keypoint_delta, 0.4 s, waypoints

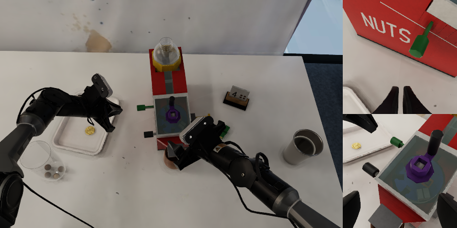R 41 638 307, -55 54 63, 73 -6 68, 79. L -161 700 422, 58 72 37, 52 1 -85, 5. Camera 854, 1 86 50, 100 -1 0

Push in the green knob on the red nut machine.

R501472550515527475489513485 L502497501501498502507498494
